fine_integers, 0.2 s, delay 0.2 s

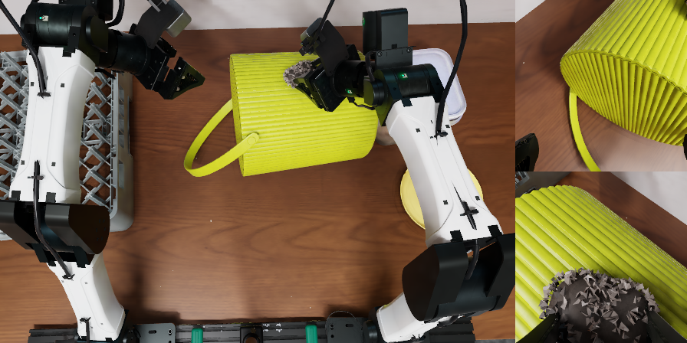R 457 -114 260, 48 57 -66, 73 -68 -5, 44. L 465 102 288, 25 -64 -73, -78 -58 24, 90. Camera 66 -15 885, 32 -1 -95, -3 -100 0
45653,-11421,25964,-23673,-9985,-10293,4358,46532,10232,28813,23013,-10253,7098,9012

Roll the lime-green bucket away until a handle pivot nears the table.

44841,-6327,25235,-23425,-10721,-9661,3686,46547,10229,28827,23012,-10254,7104,9060
